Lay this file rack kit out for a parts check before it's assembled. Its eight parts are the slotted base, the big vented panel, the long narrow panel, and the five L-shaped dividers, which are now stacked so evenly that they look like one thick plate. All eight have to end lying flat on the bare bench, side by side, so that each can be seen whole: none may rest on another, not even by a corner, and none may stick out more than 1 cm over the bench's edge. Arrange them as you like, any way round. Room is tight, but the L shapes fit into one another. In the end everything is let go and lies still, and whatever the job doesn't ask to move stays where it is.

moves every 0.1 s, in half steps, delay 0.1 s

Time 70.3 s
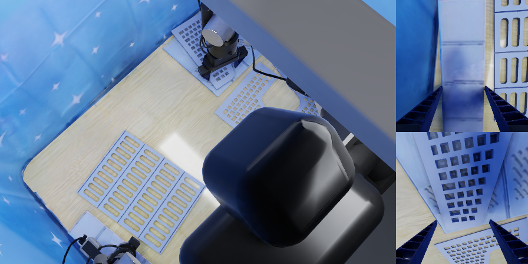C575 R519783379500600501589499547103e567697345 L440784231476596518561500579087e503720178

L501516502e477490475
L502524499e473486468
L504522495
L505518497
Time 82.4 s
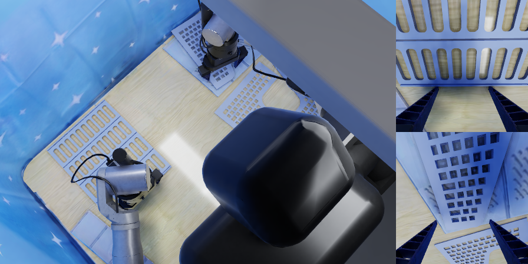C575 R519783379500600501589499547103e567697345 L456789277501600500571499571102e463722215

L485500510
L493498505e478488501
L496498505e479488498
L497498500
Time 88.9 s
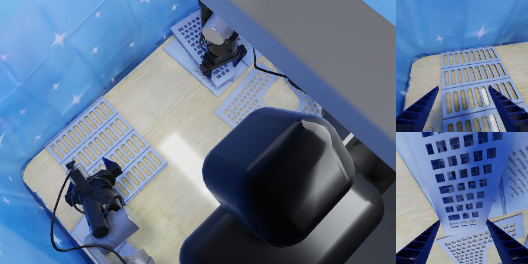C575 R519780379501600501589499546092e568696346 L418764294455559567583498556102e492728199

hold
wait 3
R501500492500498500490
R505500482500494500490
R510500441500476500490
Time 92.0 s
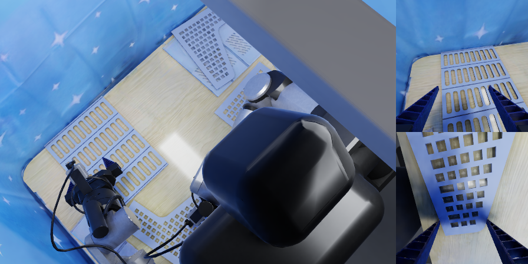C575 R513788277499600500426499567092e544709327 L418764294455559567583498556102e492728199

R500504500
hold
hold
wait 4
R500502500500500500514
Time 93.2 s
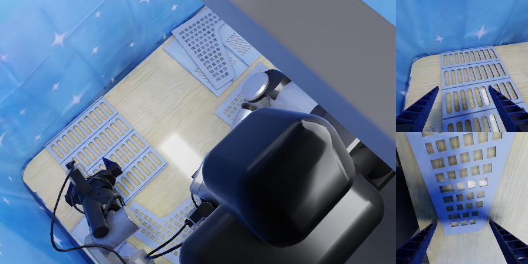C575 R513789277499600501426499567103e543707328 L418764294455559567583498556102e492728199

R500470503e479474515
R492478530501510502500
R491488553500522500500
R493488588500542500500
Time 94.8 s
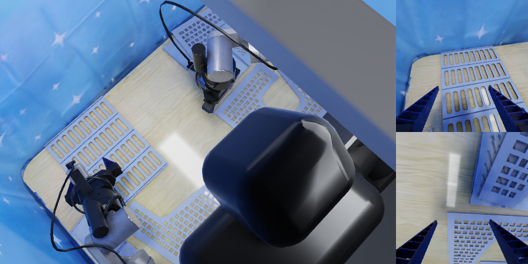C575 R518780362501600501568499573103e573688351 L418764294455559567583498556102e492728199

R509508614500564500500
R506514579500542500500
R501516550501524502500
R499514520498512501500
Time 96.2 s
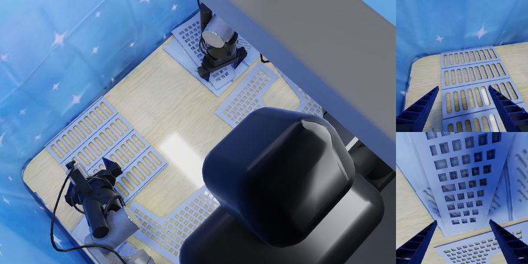C575 R518786380500600501589500546103e566690349 L418764294455559567583498556102e492728199

R504510499
R503506500
R504504499
hold
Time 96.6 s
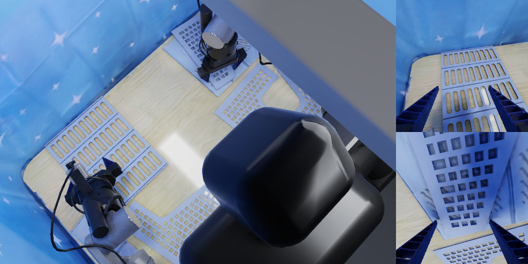C575 R519787380500600500589500546103e565691349 L418764294455559567583498556102e492728199

hold
R502502499502500499470
R502502499502500499470
R503500500500500500481
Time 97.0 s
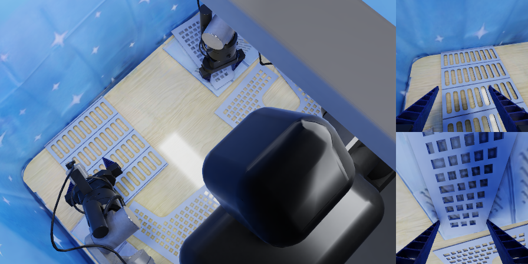C575 R519787379500600501589499546092e566691349 L418764294455559567583498556102e492728199

R503500500500500500481
R501500502500500500481
R500494500
R500490500
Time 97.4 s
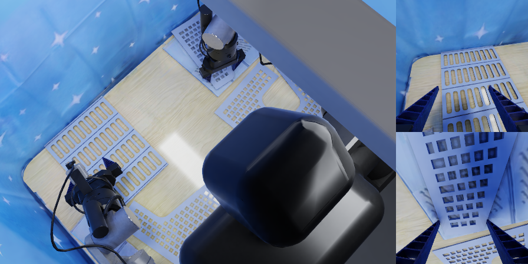C575 R519787379501600501589499546092e566690349 L418764294455559567583498556102e492728199

R500474500
R497462500
R494468502
R493478500
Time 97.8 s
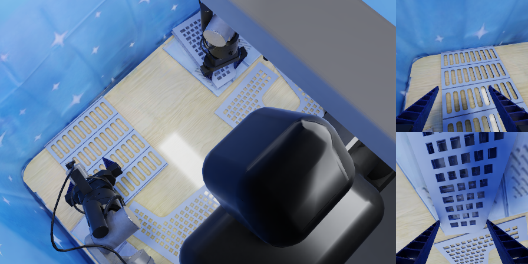C575 R519782379501600501589499546092e568689350 L418764294455559567583498556102e492728199

R496488501
R495492503
R496496501
R495496503
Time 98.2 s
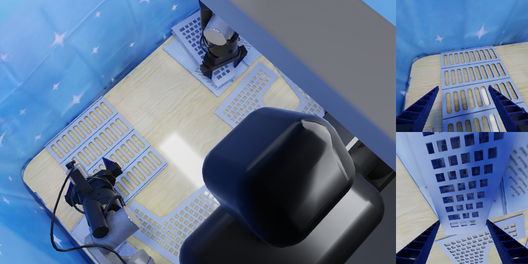C575 R519781379501600501589499546092e569688351 L418764294455559567583498556102e492728199

R497496502
R496496501
R496496501
hold
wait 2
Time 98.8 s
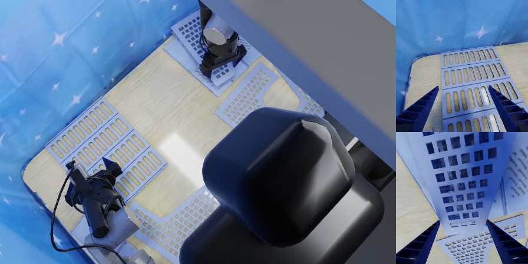C575 R519780379500600501589499546092e570688351 L418764294455559567583498556102e492728199

hold
R504500492500498500490
R507500485500494500490
R524502447500482500490
R538504415500472500490
R550506384499460498490
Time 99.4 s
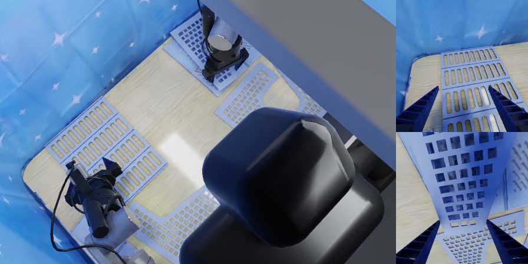C575 R522780373500600502585499553092e575687351 L418764294455559567583498556102e492728199

R554504369499452498490
R556504365499450498490
R554504369497452500490
R549502372497452500490e545512481
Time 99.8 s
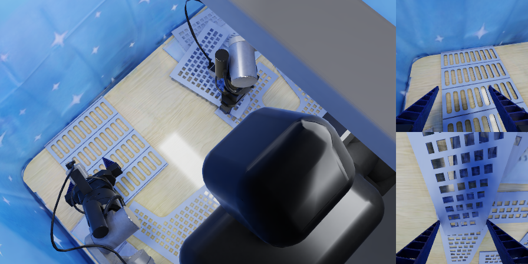C575 R534780345500600502560498580092e590686349 L418764294455559567583498556102e492728199

R547502376497452500490e535522477
R538502373496458501490
R534502371497462500490
R524502363497474500490
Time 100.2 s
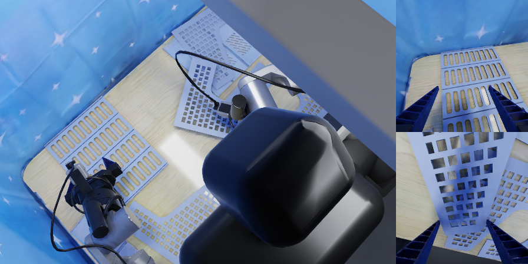C575 R541780324500600503535498594092e595690345 L418764294455559567583498556102e492728199

R516502359496486498490
R510508393496494498490
R507516427
R506528467
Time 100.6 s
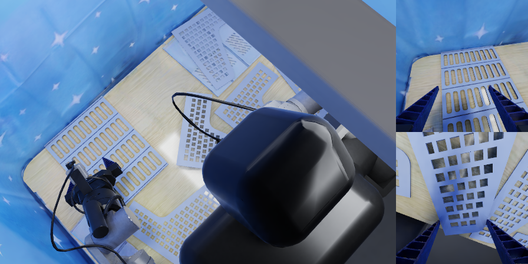C575 R543781301500600502527498596092e591701339 L418764294455559567583498556102e492728199

R506536484
R505532497
R505524494
R504514495
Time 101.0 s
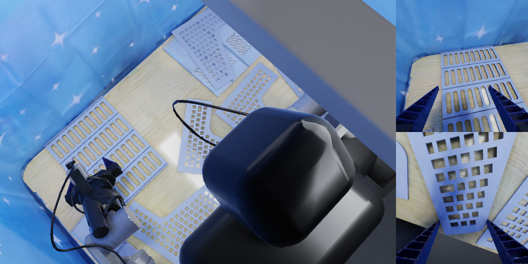C575 R544788299500600502527498596092e591705336 L418764294455559567583498556102e492728199

R503506493
R501502494
R501502494
R501502494
R502502496
R502502496
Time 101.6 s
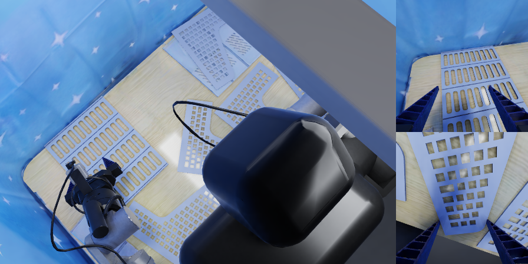C575 R544789299500600501527499596092e591705336 L418764294455559567583498556102e492728199

hold
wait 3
R502500499500500500514
R502500499500500500512
R500500500500500500510
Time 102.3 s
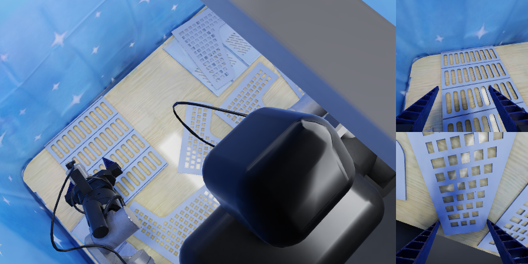C575 R544789298501600501527499596102e591705336 L418764294455559567583498556103e492728199

hold
R498484501
R498468501
R492466513500502503500
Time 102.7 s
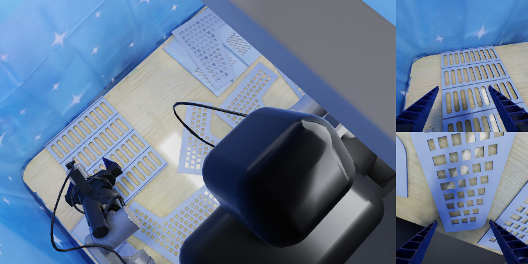C575 R545786298501600501527499596103e591704336 L418764294455559567583498556103e492728199

R488472525500506503500
R478484559501516502500
R468494586501524502500e500460532
R461498618504532502500
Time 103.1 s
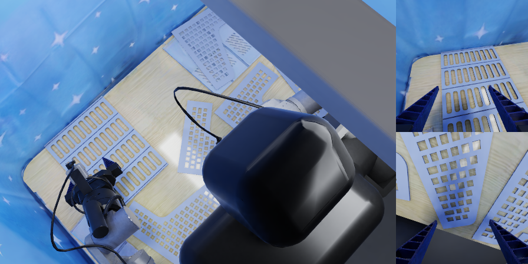C575 R542783307501600499537500593103e591699340 L418764294455559567583498556103e492728199

R457498630504534502500
R455498637504536502500
R455498634503536500500
R458498635503538500500
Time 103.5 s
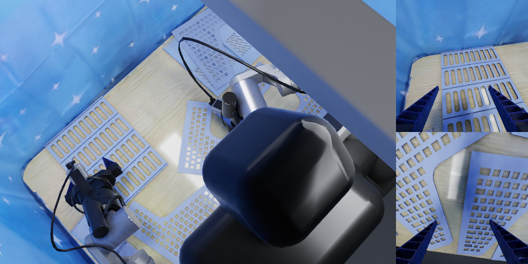C575 R534783333501600500559500581103e589693346 L418764294455559567583498556103e492728199

R457498633503538500500
R458498632503536500500e457508506
R456496632501536502500e447510505
R462496623501536502500
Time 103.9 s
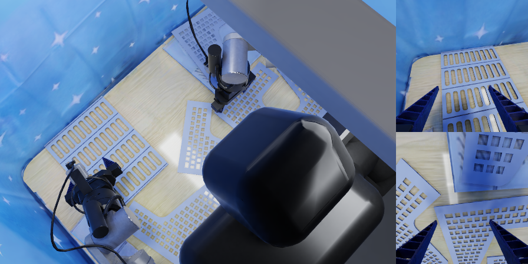C575 R525783360501600500578499563103e581692348 L418764294455559567583498556103e492728199

R464496619503536500500
R472504588501526502500
R478508559501518502500
R491510529500510500500
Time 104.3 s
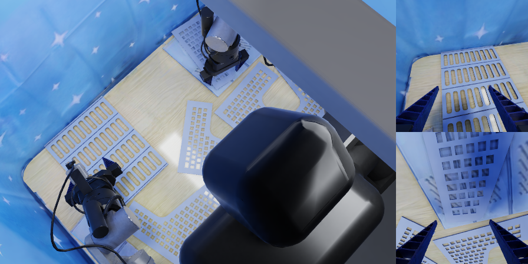C575 R520784377501600501587499549103e571692349 L418764294455559567583498556103e492728199

R495506511
R498502504
hold
hold
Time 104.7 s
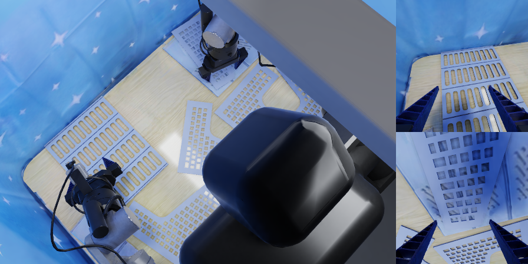C575 R519785379501600501589499546103e567693348 L418764294455559567583498556103e492728199

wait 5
R500502500
R500506500
R500512500
R502516499
R502514499
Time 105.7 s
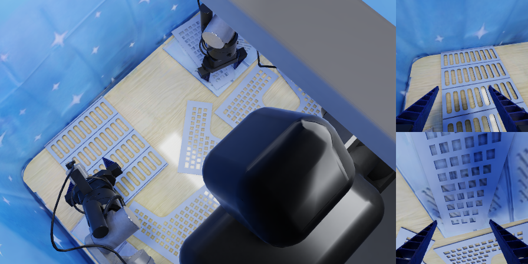C575 R518787380500600501589500546103e566693348 L418764294455559567583498556103e492728199

R503510498
R504506499
R503504500
R502502499
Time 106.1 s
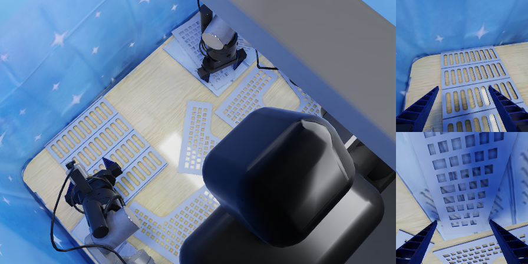C575 R519788380500600501589499546103e566694348 L418764294455559567583498556103e492728199

R502502499
hold
hold
R502500499500500500470
R502500499500500500470
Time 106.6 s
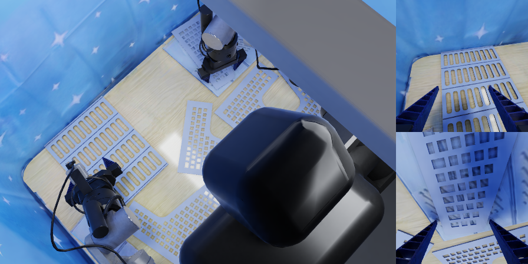C575 R519788379500600501589499546091e566694348 L418764294455559567583498556103e492728199

R503500500500500500482
R503500500500500500482
R500500500500500500482
R500496500
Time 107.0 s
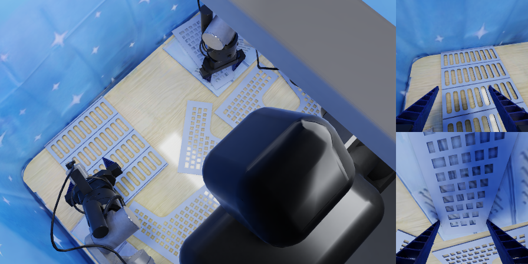C575 R519788379500600501589499546091e566693348 L418764294455559567583498556103e492728199

R500490500
R500474500
R497462500
R496468501
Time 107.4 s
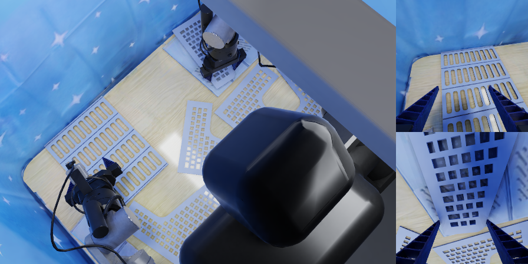C575 R520784379501600501589499546091e567692348 L418764294455559567583498556103e492728199

R496478501
R496488501
R497494502
R497496502
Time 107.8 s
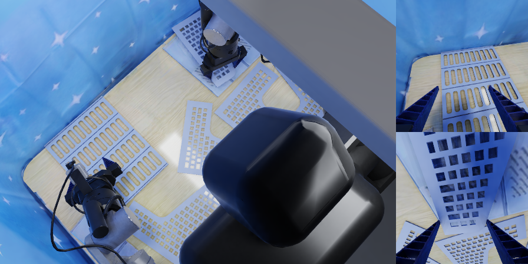C575 R519781379501600501589499546091e569691349 L418764294455559567583498556103e492728199

R497496502
R497496502
R497496502
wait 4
R496500491
R490500482
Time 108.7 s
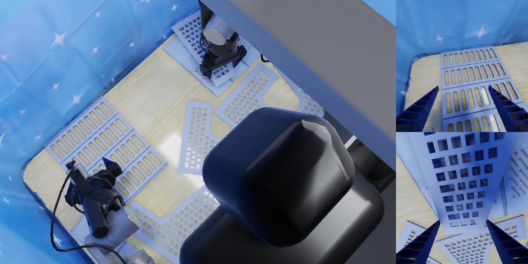C575 R519781379500600501589499546091e568691349 L418764294455559567583498556103e492728199

R469502441500494500490
R452504404499490498490
R427506375497486500490
R417504372500486500490
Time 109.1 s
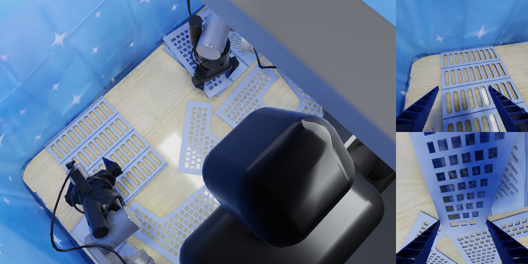C575 R511781366501600501587499549091e566693348 L418764294455559567583498556103e492728199

R402502375500484500490
R398500383500484500490
R392500392500486500490e400522448
R391502401500486500490e392512437
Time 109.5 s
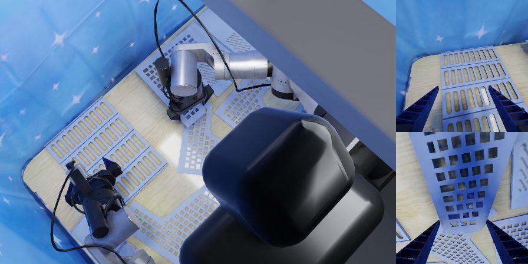C575 R488781338501600501581499558091e549698339 L418764294455559567583498556103e492728199

R408504425500490500490
R428508450500494500490
R462524478
R487534492
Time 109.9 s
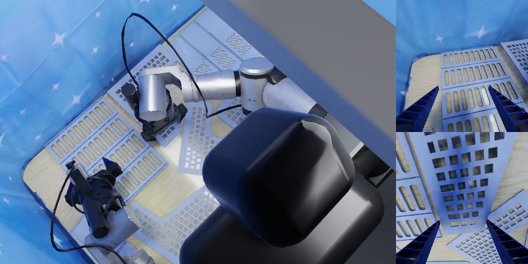C575 R472783326499600500578500563091e534699330 L418764294455559567583498556103e492728199

R503534500
R502530496
R503520498
R503510498
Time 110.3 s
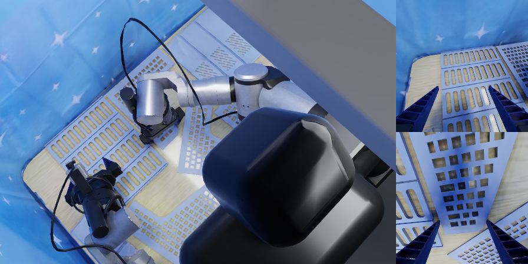C575 R472788327500600501578500562091e531699327 L418764294455559567583498556103e492728199

R500506497
R500504497
R502502496
R502502496
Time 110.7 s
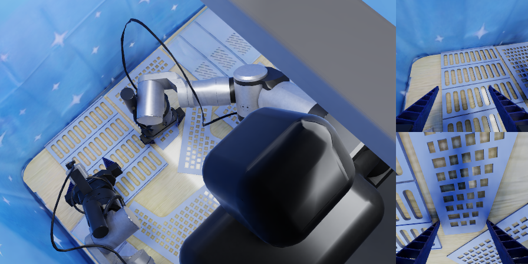C575 R472788327500600501578500562091e531700327 L418764294455559567583498556103e492728199

R503504498
hold
hold
hold
R500502500502500499514
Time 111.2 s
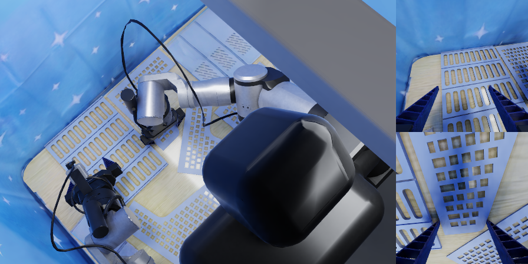C575 R472789326500600501578499563091e531700327 L418764294455559567583498556103e492728199

R500502500502500499508
R499498498500500500505
R497496500
R498480501
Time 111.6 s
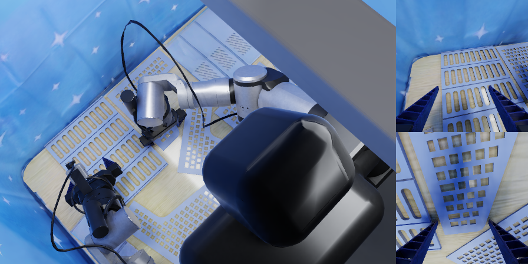C575 R472789326501600501578499563099e531699327 L418764294455559567583498556103e492728199

R498464501
R496436501
R496416498
R493406500e504460537
